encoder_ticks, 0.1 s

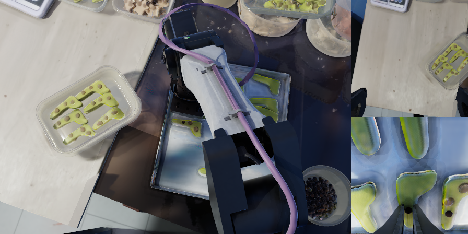R joints 26 134 100 -57 0 117, 391 -56 22, -1 -1 -100, -100 0 1, 8. L joints 13 75 91 -78 5 11, 278 300 328, 47 2 -88, 2 -100 -1, 90. Camera 156 -74 756, 26 6 -96, 21 -98 0
2349,3571,3184,1405,2049,3375,8,2201,2899,3078,1160,2108,2172,90

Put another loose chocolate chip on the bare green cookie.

2349,3569,3187,1400,2049,3373,21,2201,2899,3078,1160,2108,2172,90
